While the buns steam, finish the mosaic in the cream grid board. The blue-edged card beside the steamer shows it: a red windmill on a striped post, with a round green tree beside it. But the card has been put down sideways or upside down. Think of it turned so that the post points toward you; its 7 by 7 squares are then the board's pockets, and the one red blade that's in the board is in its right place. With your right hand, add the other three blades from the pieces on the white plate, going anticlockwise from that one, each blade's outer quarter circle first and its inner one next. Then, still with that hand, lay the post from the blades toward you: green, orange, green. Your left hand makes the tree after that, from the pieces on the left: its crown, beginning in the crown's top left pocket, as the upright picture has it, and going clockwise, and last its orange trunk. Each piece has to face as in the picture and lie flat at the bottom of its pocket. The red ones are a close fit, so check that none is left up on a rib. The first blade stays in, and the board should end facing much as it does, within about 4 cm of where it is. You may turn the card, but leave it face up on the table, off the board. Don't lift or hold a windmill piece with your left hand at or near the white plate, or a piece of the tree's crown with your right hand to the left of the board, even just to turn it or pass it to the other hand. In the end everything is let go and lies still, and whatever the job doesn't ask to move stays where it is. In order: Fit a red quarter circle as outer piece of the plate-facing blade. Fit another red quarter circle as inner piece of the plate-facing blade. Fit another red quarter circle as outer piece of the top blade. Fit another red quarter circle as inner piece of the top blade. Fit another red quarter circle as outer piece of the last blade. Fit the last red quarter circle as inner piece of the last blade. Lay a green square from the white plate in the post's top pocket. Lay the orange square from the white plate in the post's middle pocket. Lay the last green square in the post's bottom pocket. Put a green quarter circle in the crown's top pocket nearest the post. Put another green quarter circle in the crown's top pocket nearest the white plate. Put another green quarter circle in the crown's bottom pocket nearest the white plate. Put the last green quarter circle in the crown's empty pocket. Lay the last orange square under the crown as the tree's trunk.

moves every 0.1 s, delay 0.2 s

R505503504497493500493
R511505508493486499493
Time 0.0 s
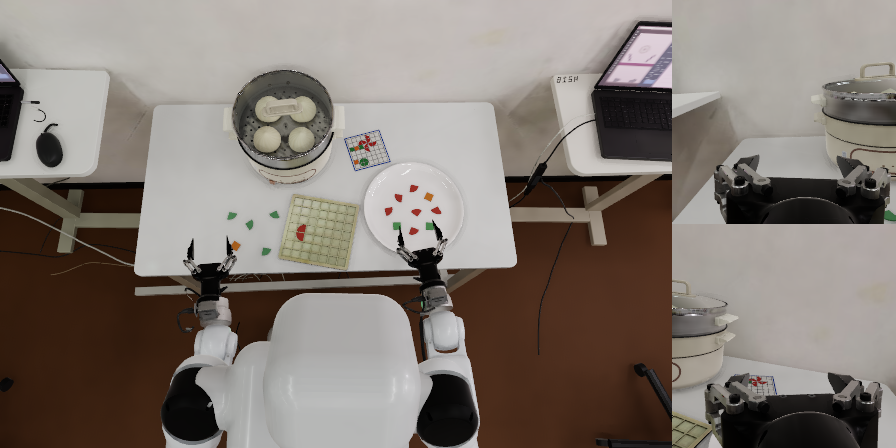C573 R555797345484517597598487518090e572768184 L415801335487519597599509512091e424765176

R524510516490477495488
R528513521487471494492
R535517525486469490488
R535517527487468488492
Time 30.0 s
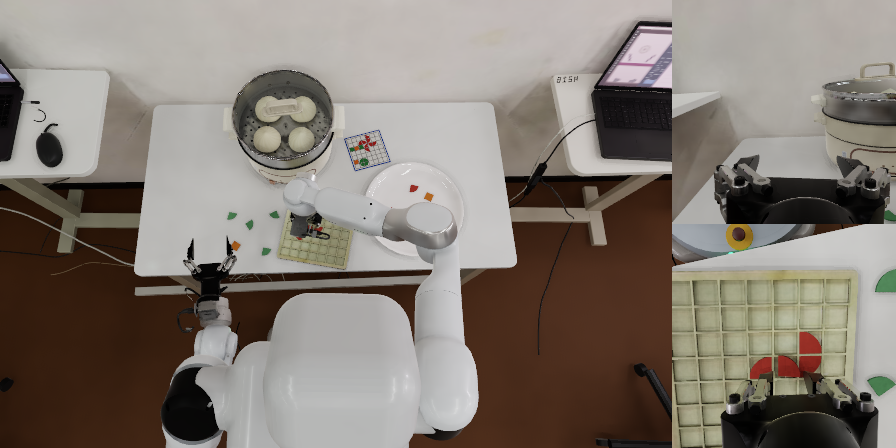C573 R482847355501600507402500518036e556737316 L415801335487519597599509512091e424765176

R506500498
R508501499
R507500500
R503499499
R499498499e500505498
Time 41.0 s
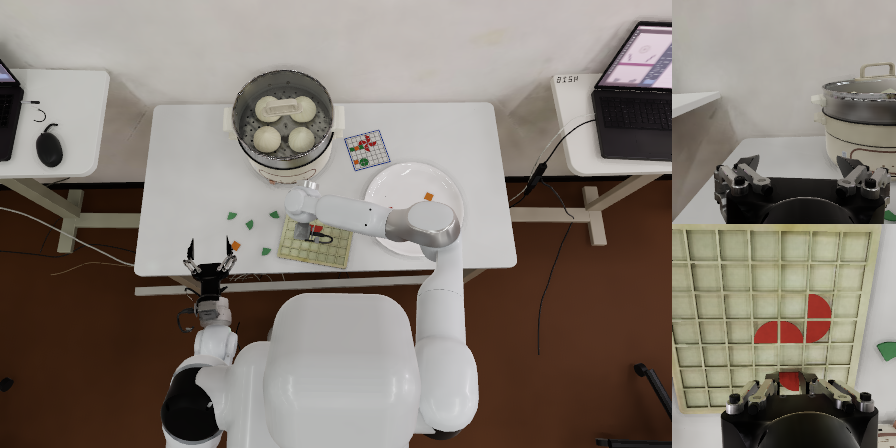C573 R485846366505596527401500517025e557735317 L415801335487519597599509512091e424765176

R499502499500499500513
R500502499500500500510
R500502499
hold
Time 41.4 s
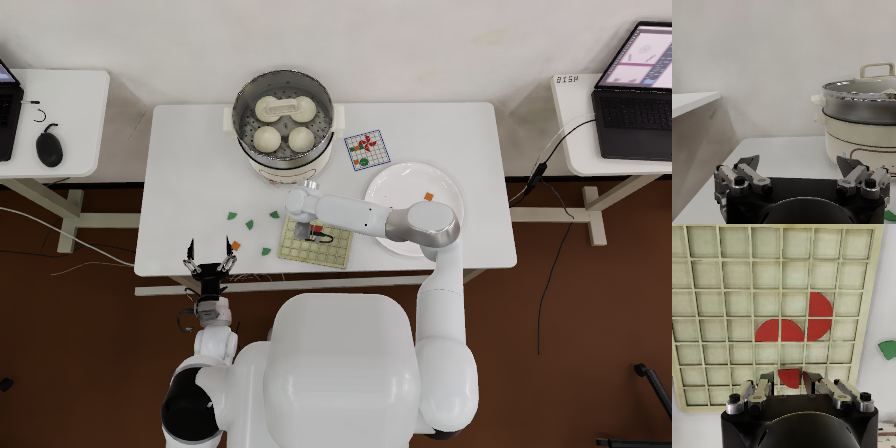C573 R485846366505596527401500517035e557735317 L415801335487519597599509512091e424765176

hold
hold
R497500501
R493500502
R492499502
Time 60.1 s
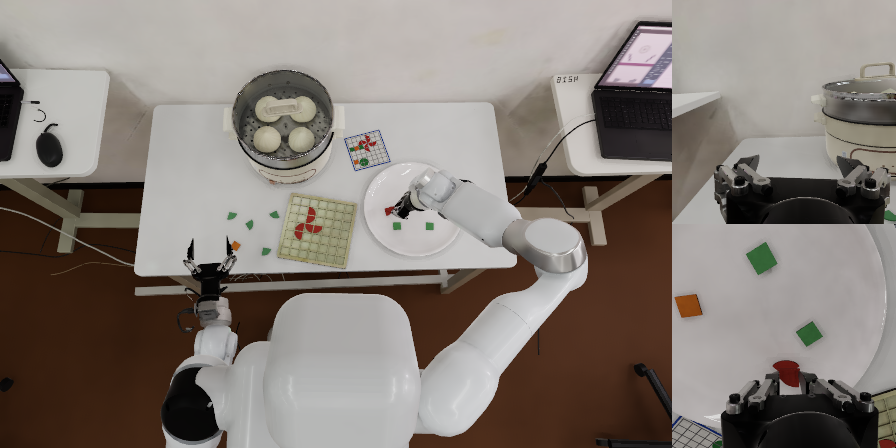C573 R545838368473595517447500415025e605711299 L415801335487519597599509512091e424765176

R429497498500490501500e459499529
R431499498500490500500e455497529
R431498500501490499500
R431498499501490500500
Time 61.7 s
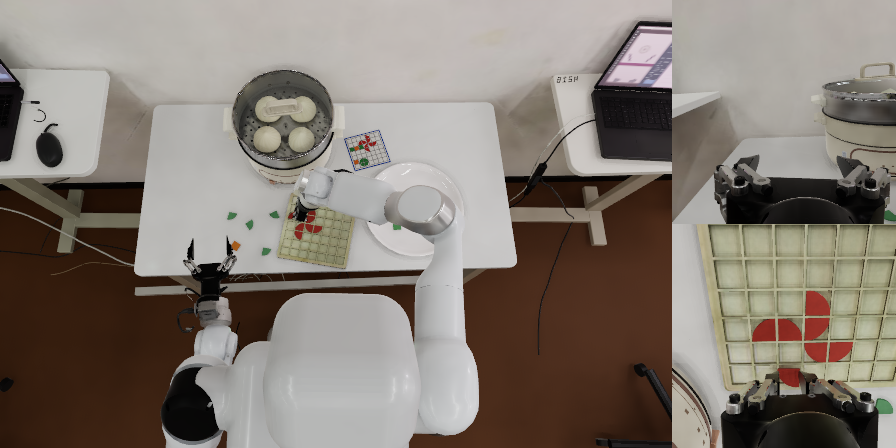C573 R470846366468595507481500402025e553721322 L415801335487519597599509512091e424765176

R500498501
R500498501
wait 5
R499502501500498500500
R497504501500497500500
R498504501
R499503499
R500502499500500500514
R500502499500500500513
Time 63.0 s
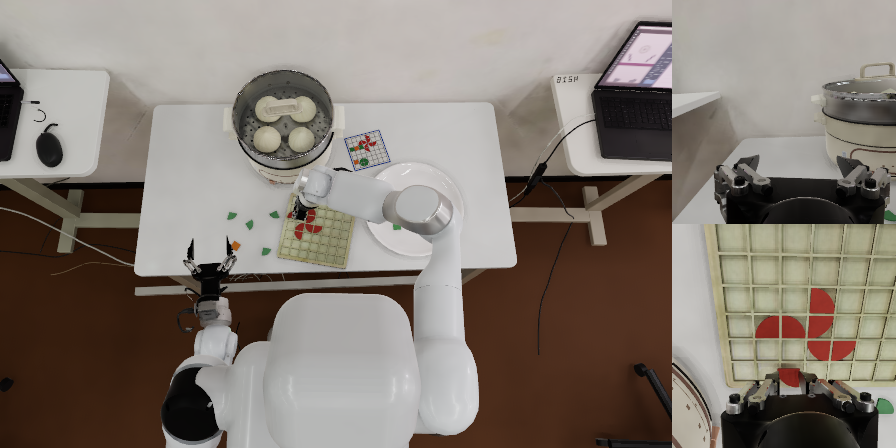C573 R469846366468594506483501401025e552720322 L415801335487519597599509512091e424765176

R500502499500500500510
R500502499
hold
hold
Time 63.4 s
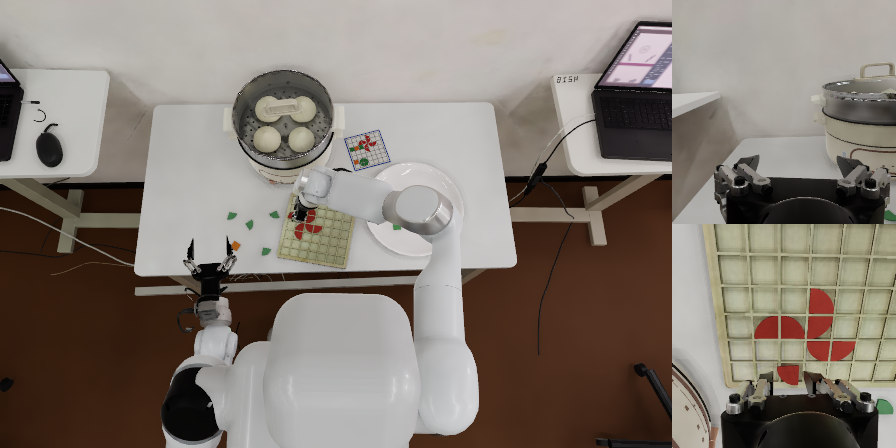C573 R469847366468594506483500401036e552721322 L415801335487519597599509512091e424765176

hold
R500500497
R499501494
R499500492
R500500493
R499498498
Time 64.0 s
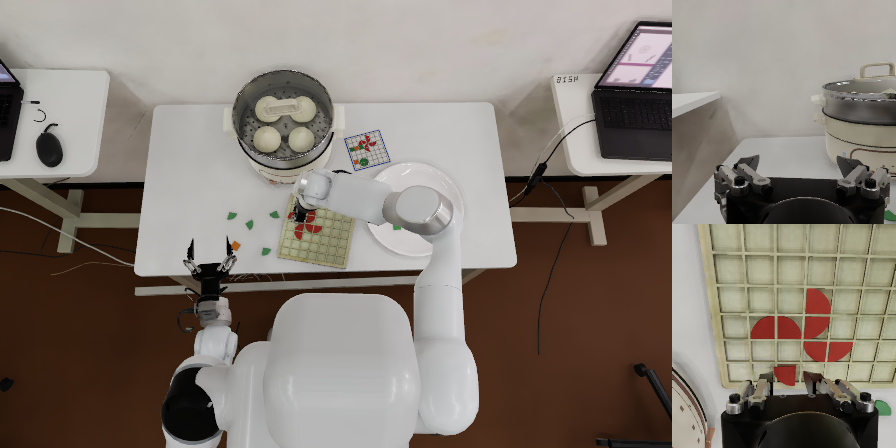C573 R469847365468594506483501401036e552721322 L415801335487519597599509512091e424765176

R498497502
R493497503
R488497503
R484499495
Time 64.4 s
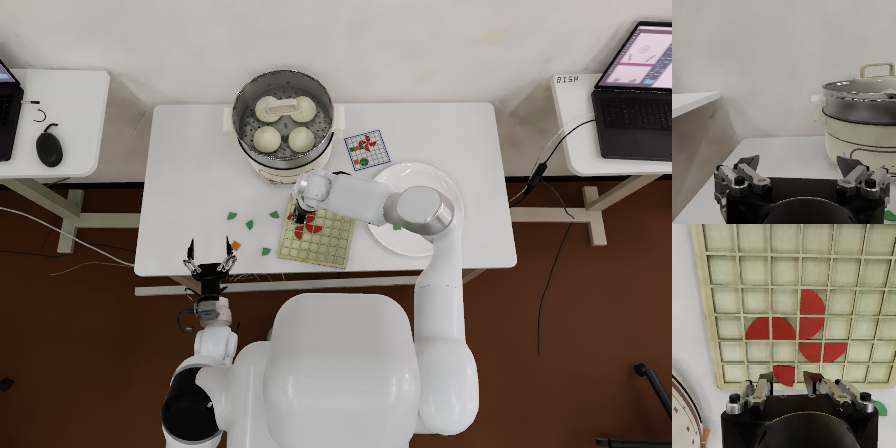C573 R469847364468595506483501401036e552721322 L415801335487519597599509512091e424765176

R483501487e495509498
R492502487e501508498
R499501489
R507501496
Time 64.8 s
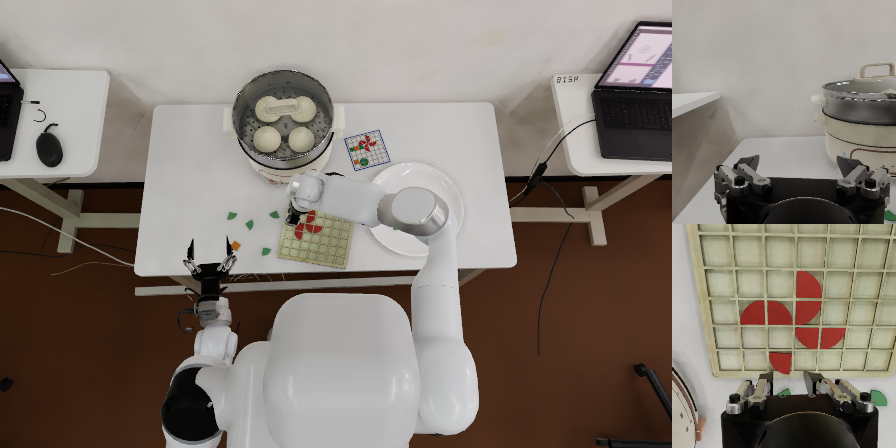C573 R464847363468595506483501401036e550722321 L415801335487519597599509512091e424765176

R508500498
R506497500
R504495500
R505496506500500499480
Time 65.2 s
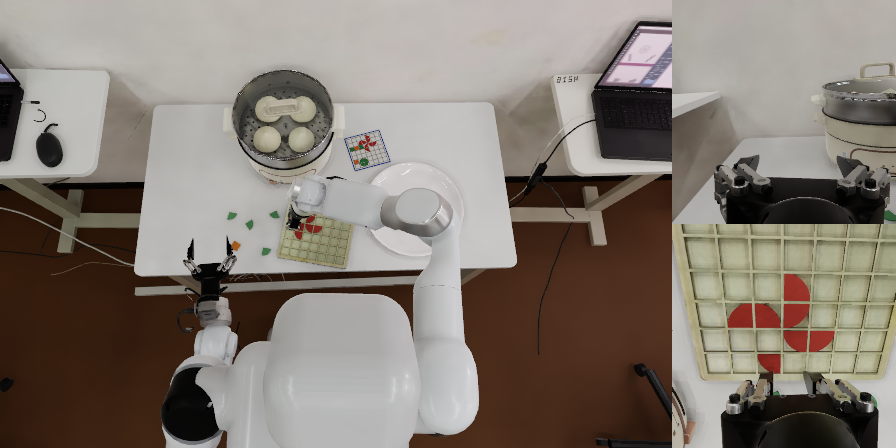C573 R465847360468594506483500401036e552723321 L415801335487519597599509512091e424765176

R506497511500500500480
R507498513500500500485
R505499509500500500495
R504500508500500499492
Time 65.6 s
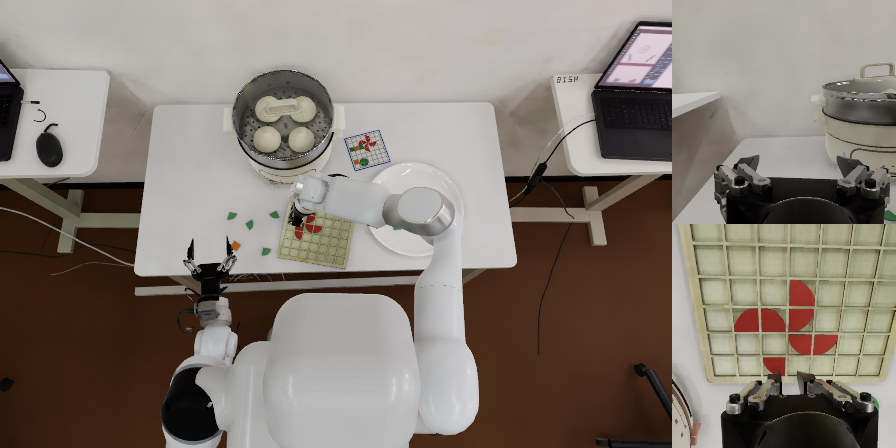C573 R467846362468594505484500401019e552722321 L415801335487519597599509512091e424765176

R503501508500500500492
R503501508501500500495
R502503504
R501506501
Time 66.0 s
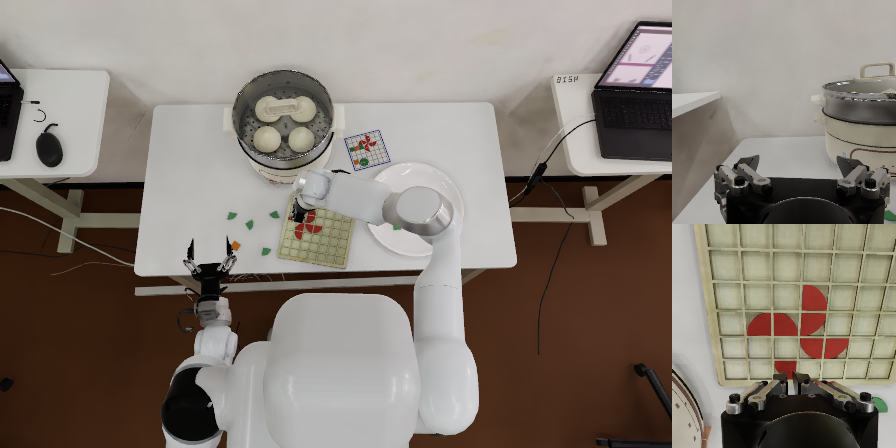C573 R468847365468595505484500401010e552722321 L415801335487519597599509512091e424765176

R500505500
R500502500
hold
hold
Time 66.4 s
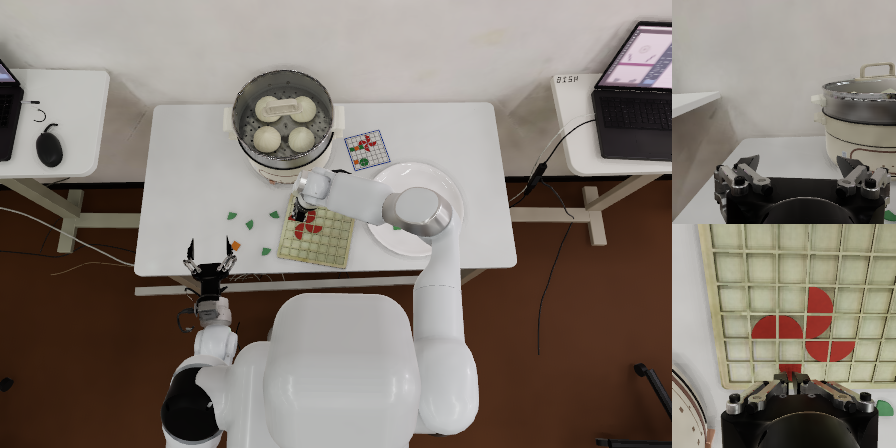C573 R469848366468594506483500401009e552722321 L415801335487519597599509512091e424765176

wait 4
R505490500500502500500
R509479500500503500500
R529471504499513499528
R548470509500522499528
R563479509500526500521
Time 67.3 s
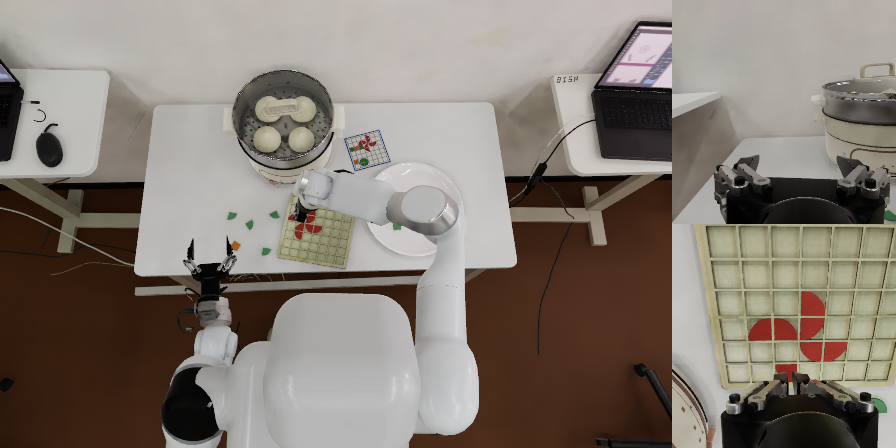C573 R471844365469595507479500402012e557720321 L415801335487519597599509512091e424765176

R568488507499528500506e557488485
R570495506499530500500e549488484
R571497507499529498500
R571498507499529499500
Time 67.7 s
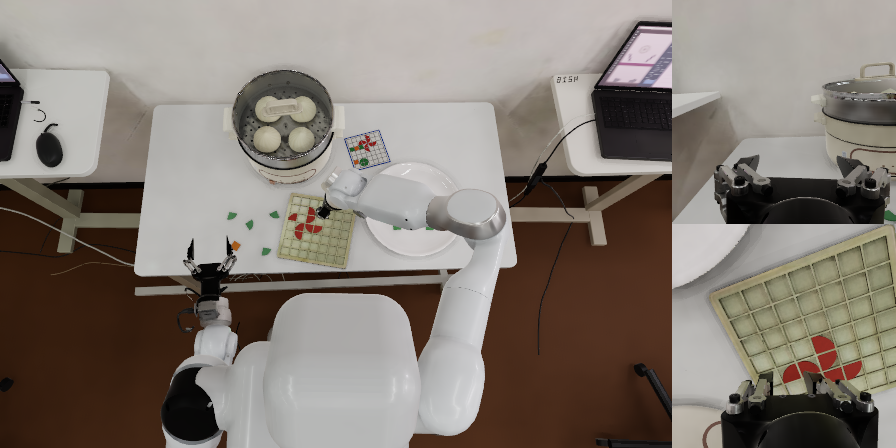C573 R494837367474595517444500417037e577717316 L415801335487519597599509512091e424765176

R568498507499529500500
R568502504498529500500e534493480
R567503505499528500500e528492482
R560506506499524499500
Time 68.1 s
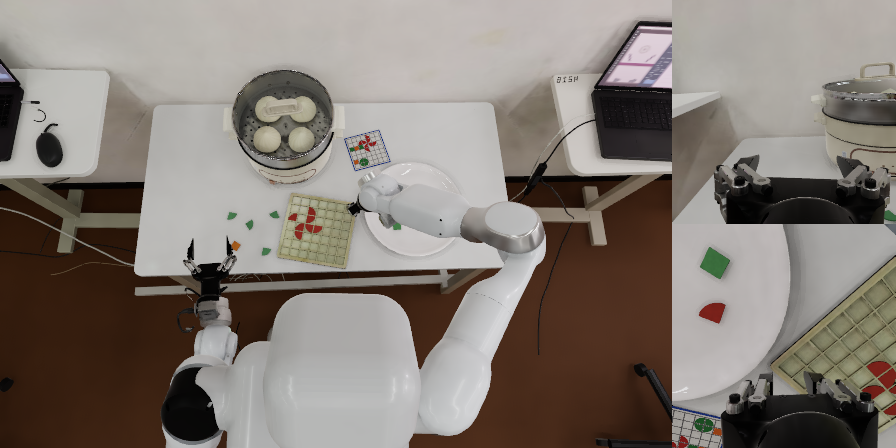C573 R521837369484596524416500446037e593716309 L415801335487519597599509512091e424765176

R550509506499520499500
R532513504500513500500
R518515502500508500500
R507510500499503500500
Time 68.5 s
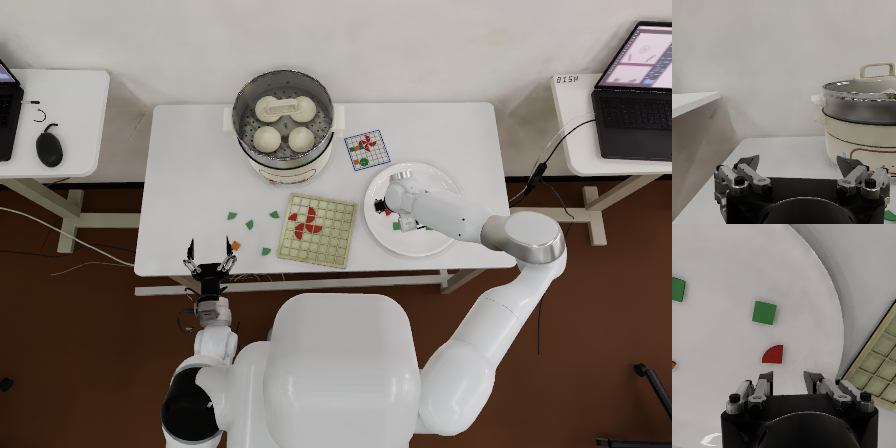C573 R542841371493596527403500475037e600715303 L415801335487519597599509512091e424765176

R502503500
R498499501
R498498501
R498498501
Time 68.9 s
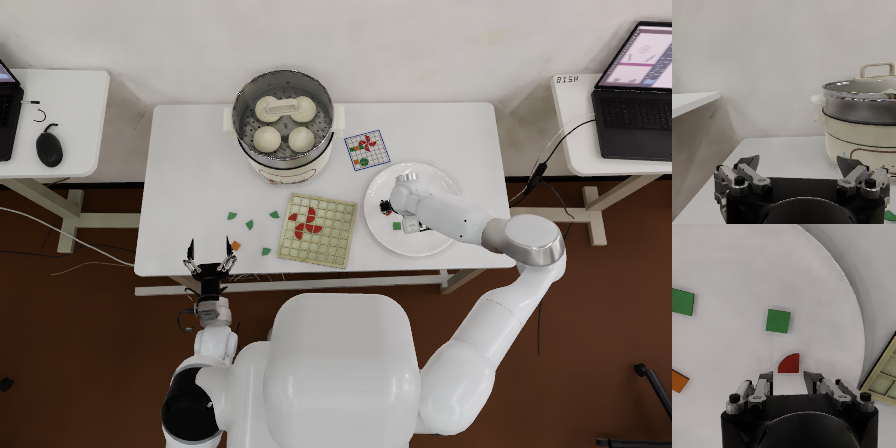C573 R546844371495596526402500479037e601717303 L415801335487519597599509512091e424765176

R499499501
R499499501
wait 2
R500503501500502500500
R501508501501504500500
R501510500
R501510497
R501506499499500500494
R501504499499500500494
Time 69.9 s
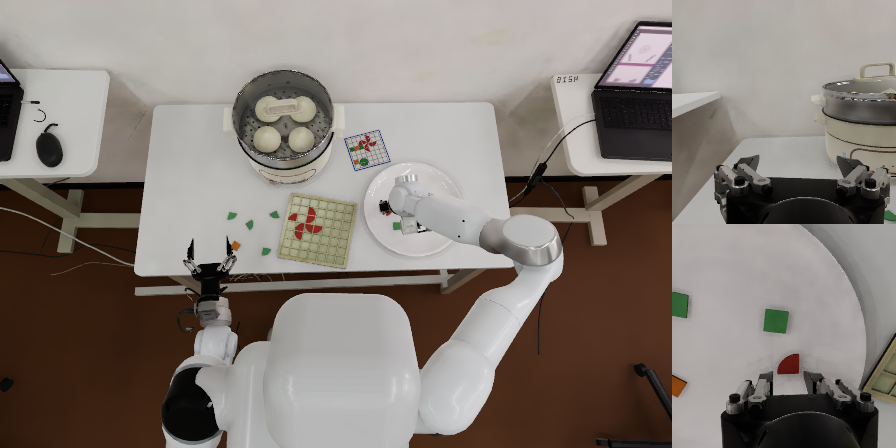C573 R546846371495596528402500482037e600718303 L415801335487519597599509512091e424765176

R501503499500500500484
R500502498500500500487
R500502498500500500491
R501502498
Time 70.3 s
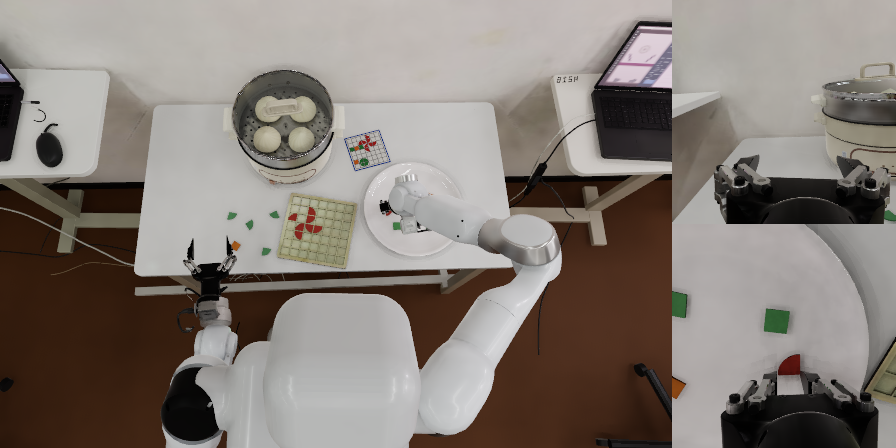C573 R546847372495596527402500482027e600719303 L415801335487519597599509512091e424765176

R501502498
R500502498
R500501498500500500506
R501501498
R501501498
R501501499
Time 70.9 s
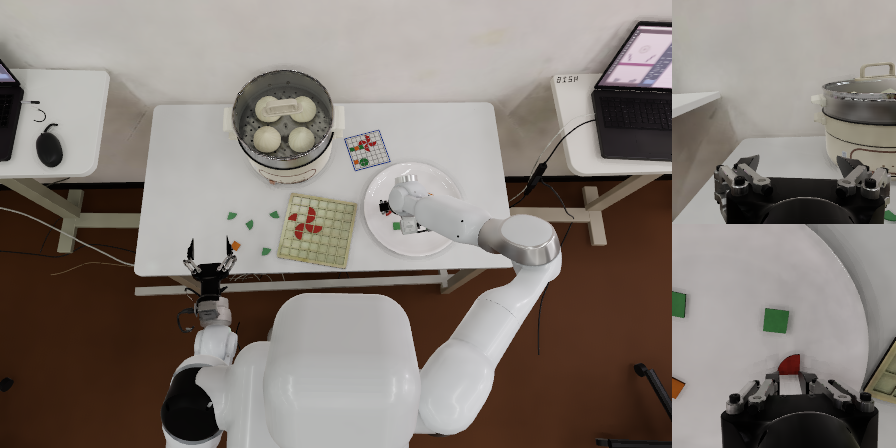C573 R546847372495596528402500482024e600719303 L415801335487519597599509512091e424765176

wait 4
R497490499499498500500
R493479498499496500500
R471472500501486500500
R452470502502478501500
R436478500501472501500
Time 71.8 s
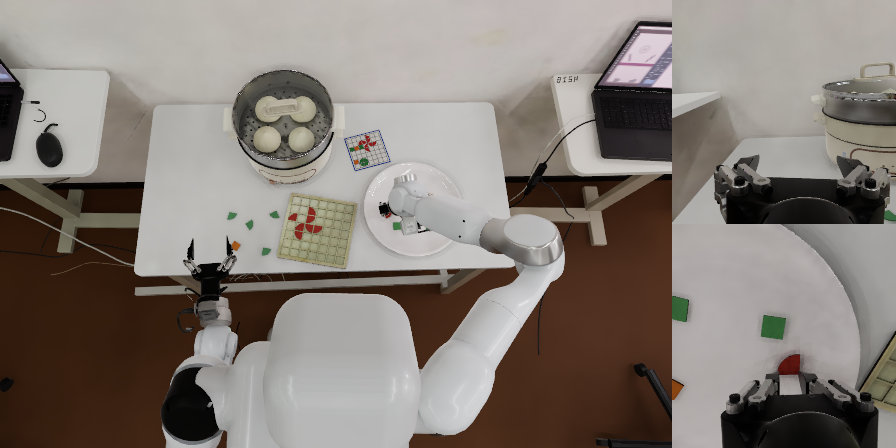C573 R544844369494597525403500477024e599717304 L415801335487519597599509512091e424765176

R432486500502470501500
R430491499502469501500
R432494498501469500500e450482528
R432495499501470500500e442479529
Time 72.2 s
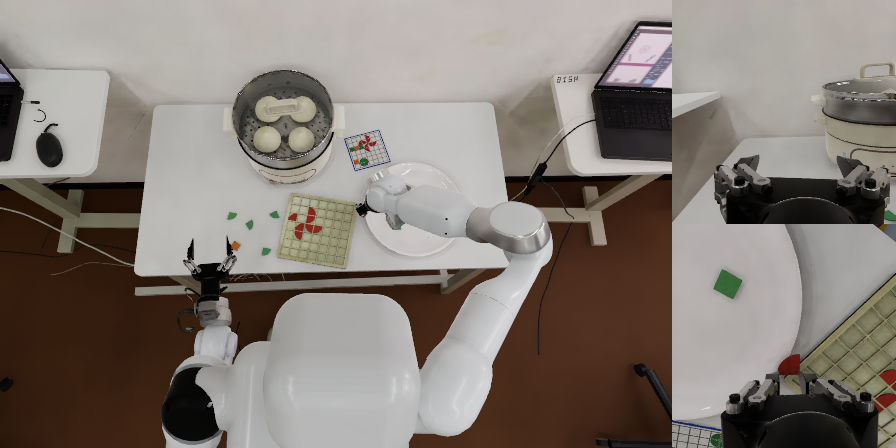C573 R521838368484596522419500441024e591713310 L415801335487519597599509512091e424765176

R432494501502469499500
R432497501502469500500
R432501499502470500500
R443507500502476500500
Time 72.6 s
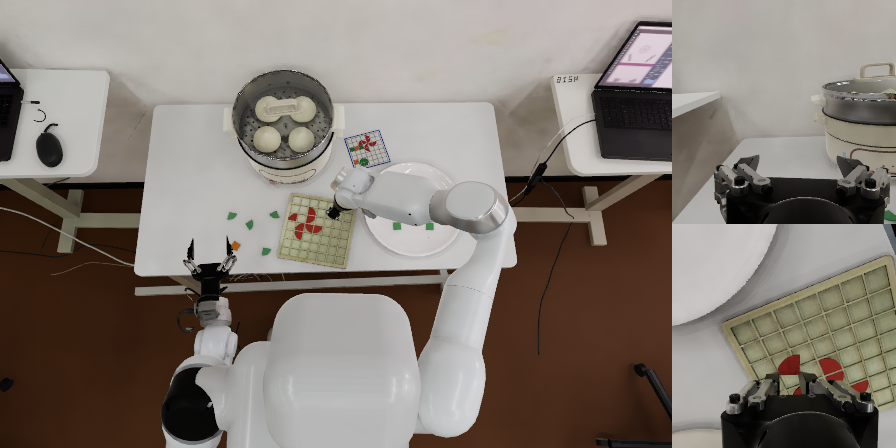C573 R496838366476596512451499413024e571709319 L415801335487519597599509512091e424765176

R451513499502480500500
R470517500501488500500
R482516500501494500500
R492509502
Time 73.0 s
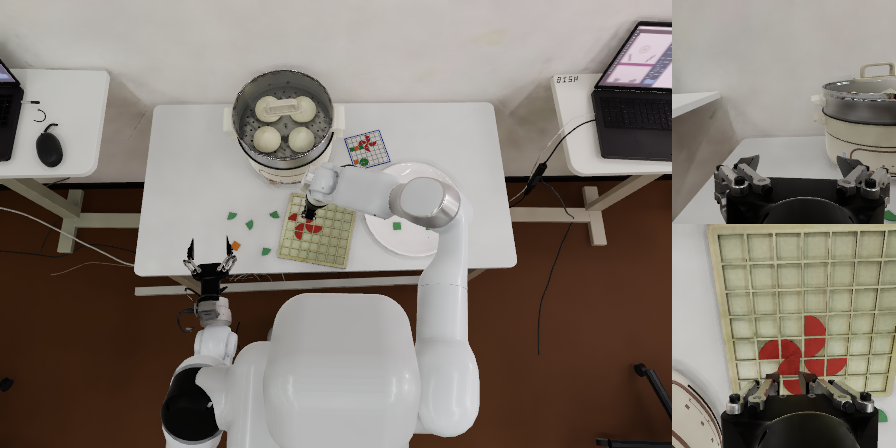C573 R477843365474596505481500402024e553711323 L415801335487519597599509512091e424765176

R495501502e500507499
R496497503e503503500
R496496503
R497496503
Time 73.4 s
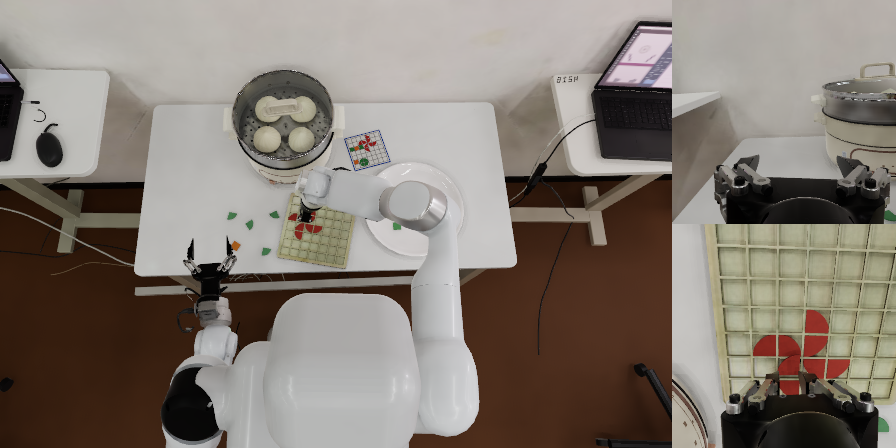C573 R475847365474596505484501401024e548715323 L415801335487519597599509512091e424765176

R497496503
R497496503
R498497503
R499498502
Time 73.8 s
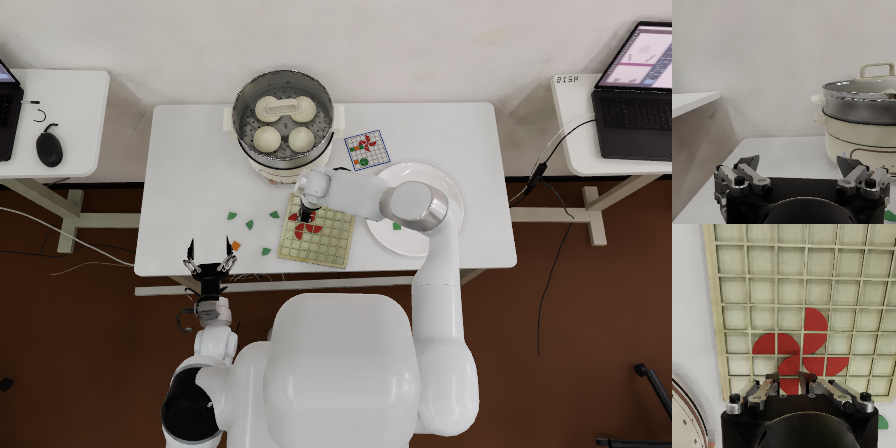C573 R474846365474596505484500401024e549715323 L415801335487519597599509512091e424765176

hold
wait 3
R499502500
R498504501499501500500
R498504500
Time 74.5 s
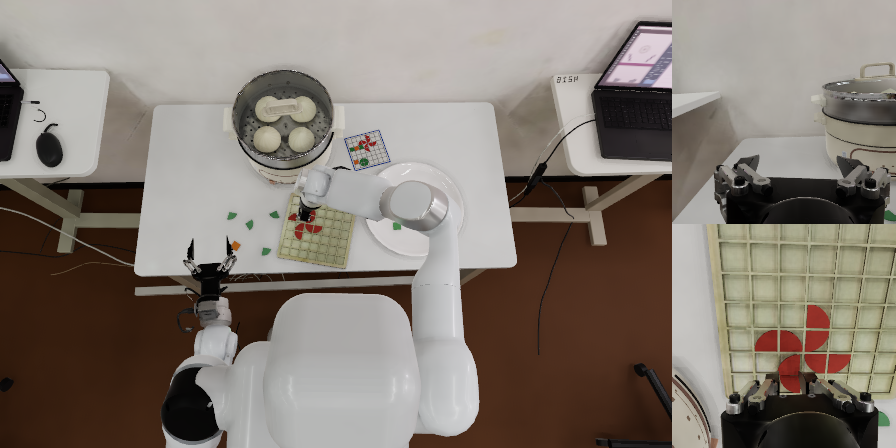C573 R474846365473596505484501401024e549715323 L415801335487519597599509512091e424765176

R499503498e502506499
R499502497500500500514e503504499
R500502498500501501513
R501502497499500500510
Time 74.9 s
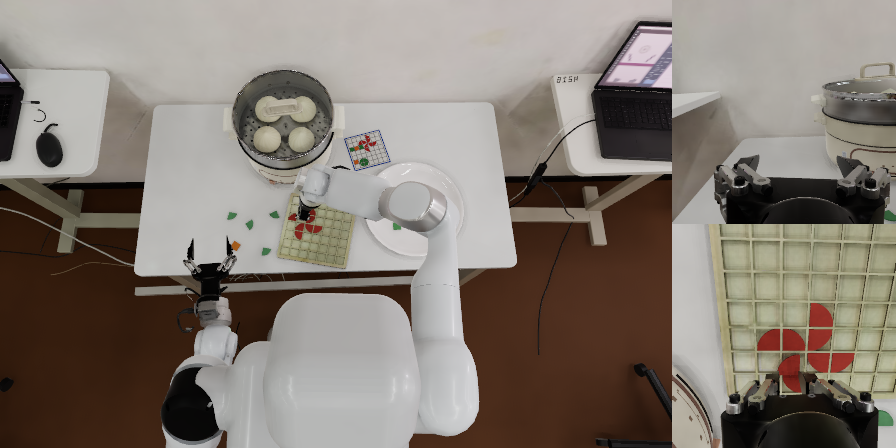C573 R473846366473596505483501401026e548716323 L415801335487519597599509512091e424765176

R500502497
hold
hold
hold
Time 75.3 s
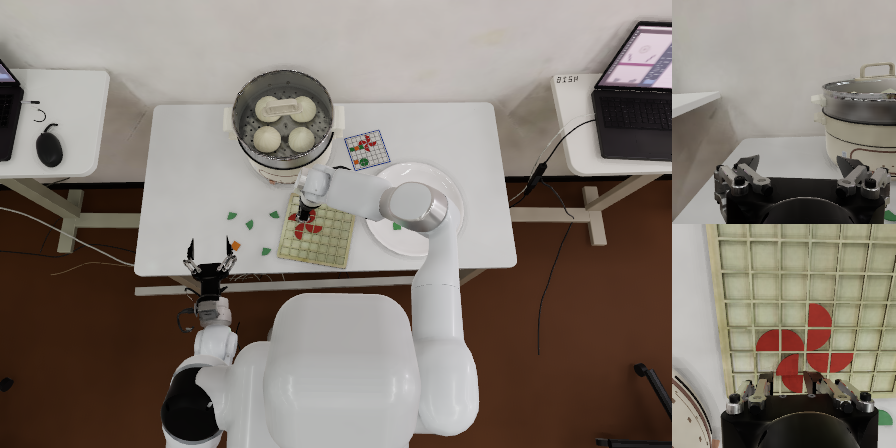C573 R473847366473596505483500401036e549716323 L415801335487519597599509512091e424765176

R501501496
R502501493
R501500491
R501499494
R501497499e508502499
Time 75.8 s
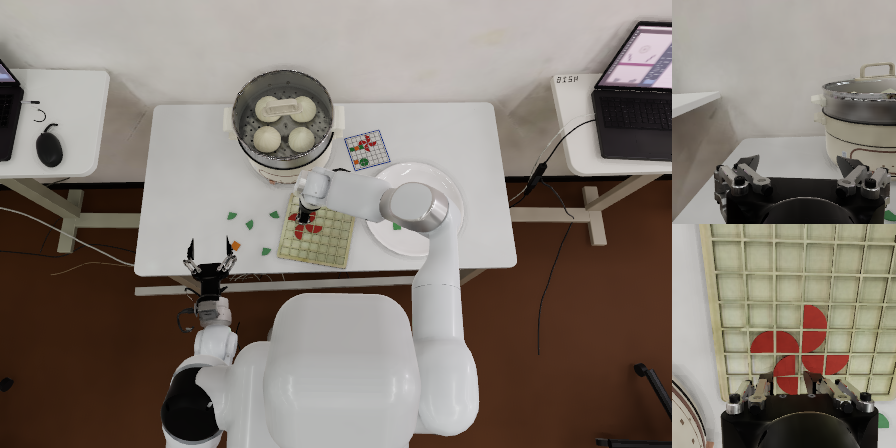C573 R473847364473596505484500401036e549716323 L415801335487519597599509512091e424765176

R503497502e508502499
R509498500
R516500497
R516500491
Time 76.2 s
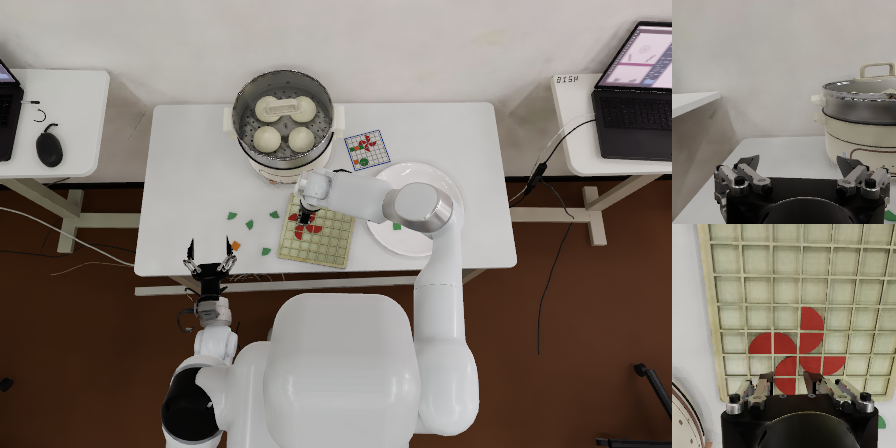C573 R474847363474596505484500401036e552717322 L415801335487519597599509512091e424765176

R514500486
R504500488
R497499495
R493499499
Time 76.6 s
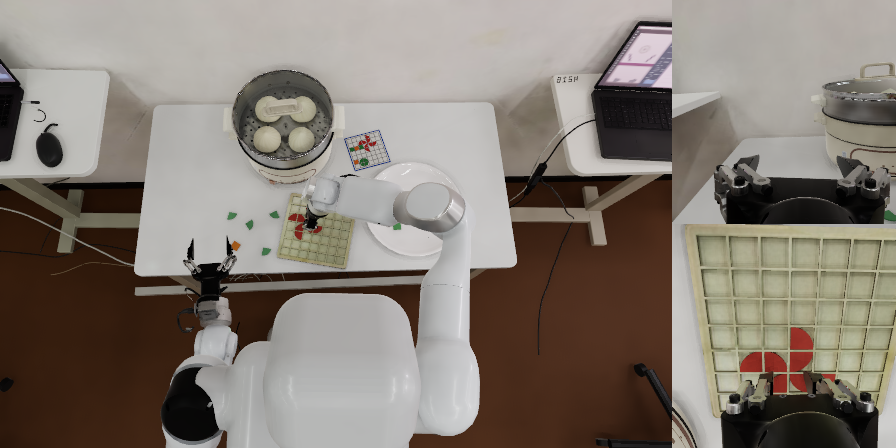C573 R479847359473596505483500401036e557716322 L415801335487519597599509512091e424765176

R491499500
R493497500
R496495500
R497496507500500501480
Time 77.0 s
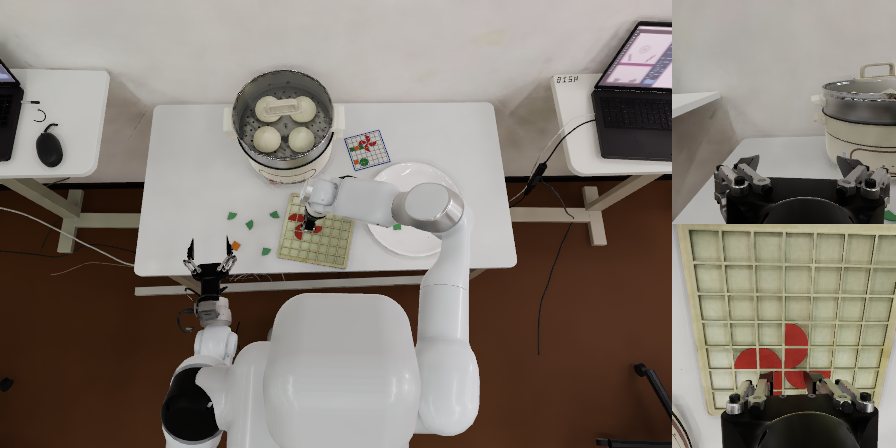C573 R477847359473596504483500401036e556716322 L415801335487519597599509512091e424765176

R497497512500500501480
R498498514501501500485
R498499508501500500495
R498501506500500500492
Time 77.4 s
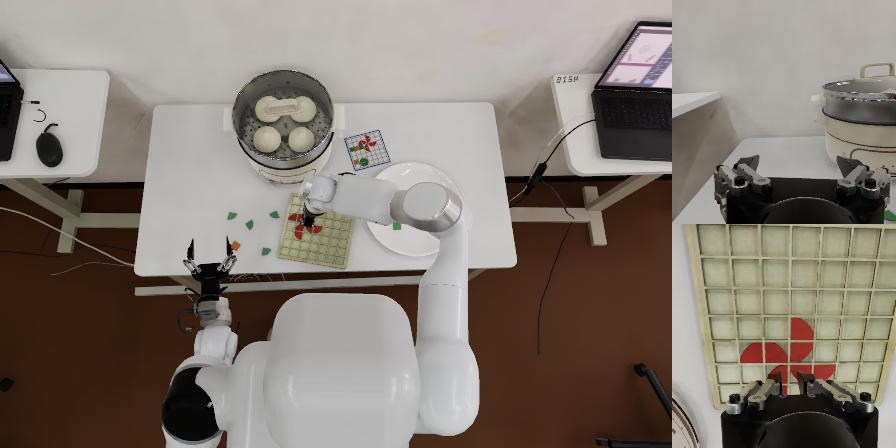C573 R476846361473596504483500401019e555716322 L415801335487519597599509512091e424765176

R499503507500500500492
R499503507500500500495
R499504503
R499506501
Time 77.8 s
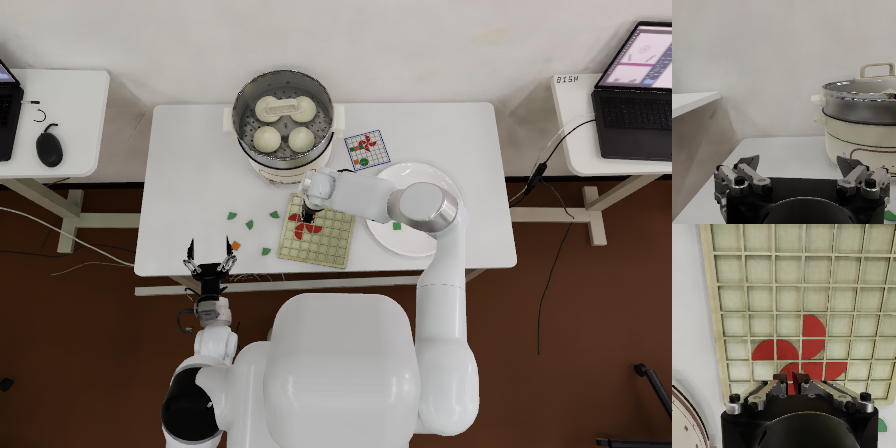C573 R476846364473596505483500401010e553717322 L415801335487519597599509512091e424765176

R499504499
R499502499
hold
hold
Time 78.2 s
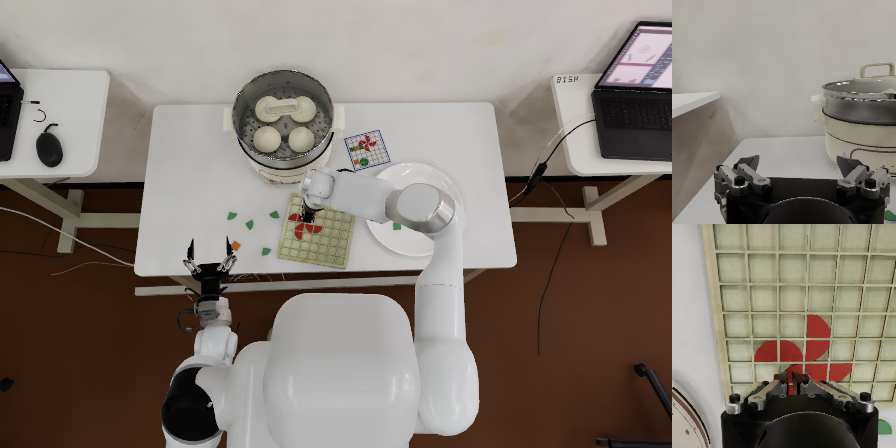C573 R476848365473596505483500401009e553718322 L415801335487519597599509512091e424765176

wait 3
R504490499500502500500
R508479498500504500500
R528471499499514498528
R547469503499524497528
R561479501499530497521
